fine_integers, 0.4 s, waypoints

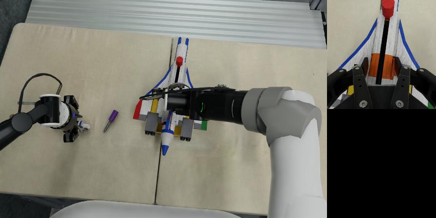R 515 -28 130, 54 9 -84, 5 -100 -7, 51. L 418 265 65, 25 -4 -97, -96 -11 -25, 31. Camera 98 -28 962, 39 3 -92, 8 -100 0
51511,-2832,12989,-29371,-470,-8600,5150,41839,26473,6539,-22216,19893,-3192,3060

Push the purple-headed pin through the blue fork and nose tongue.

51510,-2828,12989,-29362,-480,-8586,0,42971,24172,7365,-25153,16755,-3959,2790
